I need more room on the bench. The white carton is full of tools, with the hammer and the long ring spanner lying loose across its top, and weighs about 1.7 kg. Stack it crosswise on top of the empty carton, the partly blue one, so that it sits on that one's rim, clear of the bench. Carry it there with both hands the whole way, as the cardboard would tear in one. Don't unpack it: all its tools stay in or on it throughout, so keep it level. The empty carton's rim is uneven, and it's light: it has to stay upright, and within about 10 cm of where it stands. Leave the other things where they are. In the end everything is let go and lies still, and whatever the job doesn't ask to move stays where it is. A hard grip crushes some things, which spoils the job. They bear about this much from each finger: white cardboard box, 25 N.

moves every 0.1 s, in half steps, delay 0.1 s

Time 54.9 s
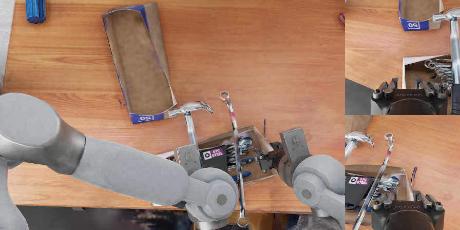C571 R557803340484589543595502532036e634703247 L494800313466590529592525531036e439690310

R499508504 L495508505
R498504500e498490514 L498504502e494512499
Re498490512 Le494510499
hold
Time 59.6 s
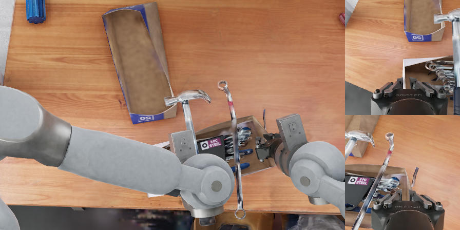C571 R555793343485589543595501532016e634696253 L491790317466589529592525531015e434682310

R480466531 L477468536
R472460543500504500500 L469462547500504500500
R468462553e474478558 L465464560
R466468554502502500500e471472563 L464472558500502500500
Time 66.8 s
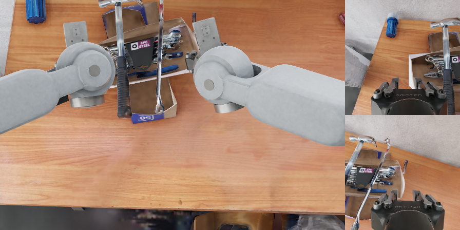C571 R522762383497585553597490522035e597668296 L450767366477588540596514524034e391674293

hold
hold
hold
hold
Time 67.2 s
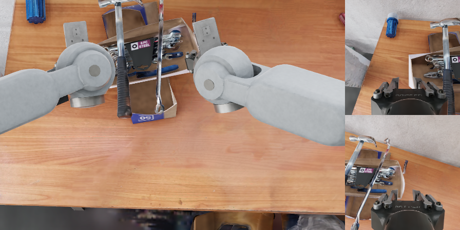C571 R522762383497585553597490522035e597668296 L450767366477588541596514524034e391674293

done
